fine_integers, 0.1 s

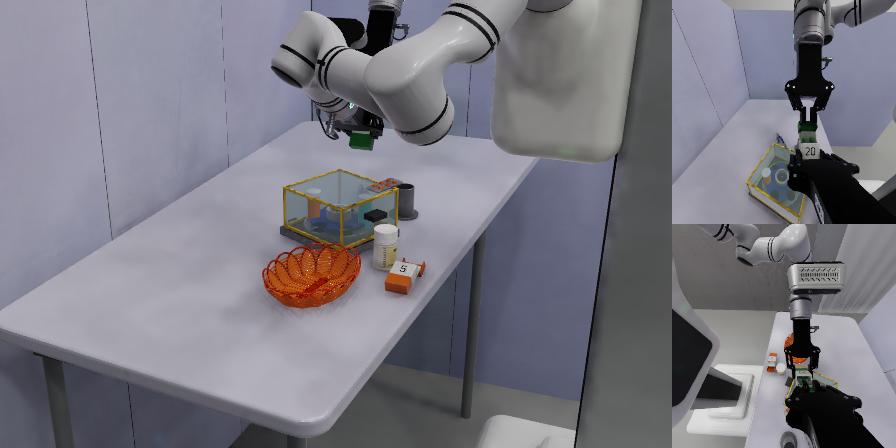R 295 -22 268, -2 54 -84, 100 7 2, 13. L 290 18 210, 5 -84 -55, -100 -6 0, 36. Camera -151 1232 592, 34 -85 -39, -93 -37 1
29482,-2186,26816,-18173,-19688,-5611,1349,29017,1780,20973,16723,-15818,9071,3582

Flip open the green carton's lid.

29302,-1488,26671,-19132,-20093,-4511,1288,29017,1780,20973,16702,-15813,9067,2974
